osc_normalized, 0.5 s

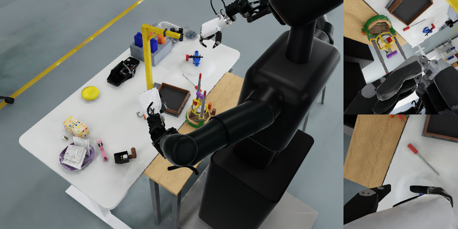R 438 -219 247, -14 12 -98, 89 46 -7, 29, tips -15 119 192, -16 175 200, -26 128 150, -48 134 143, -69 139 137. L 371 207 278, 0 -84 -54, 85 -29 44, 17, tips 57 136 190, 60 177 200, 60 135 146, 80 139 136, 101 145 128. Camera -145 775 1143, 40 -48 -78, -77 -64 0

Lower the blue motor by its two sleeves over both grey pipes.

[0.092, -0.055, -0.151, -0.121, -0.088, 0.028, 0.27, 0.000, 0.000, 0.000, 0.000, 0.000, 0.000, 0.000, 0.000, 0.000, 0.000, 0.000, 0.000, 0.000, 0.000, 0.000, 0.000, 0.000, 0.000, 0.000, 0.000, 0.000, 0.54, 0.000, 0.000, 0.000, 0.000, 0.000, 0.000, 0.000, 0.000, 0.000, 0.000, 0.000, 0.000, 0.000, 0.000, 0.000]
